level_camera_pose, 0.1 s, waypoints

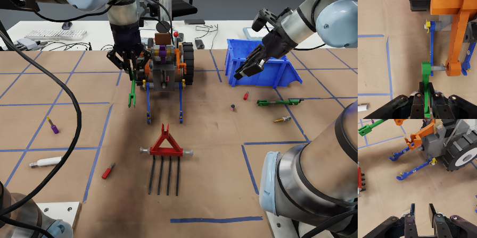R 195 353 569, -55 81 20, 34 -1 94, 27. L -140 366 568, 1 100 0, 100 -1 4, 10. Camera 562, 1 70 71, 100 -1 0
R549588392445581520534499594027 L465591392501600500600499504010

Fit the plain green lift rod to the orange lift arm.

R549588392445581520533499594026 L466591392500600500600500505000
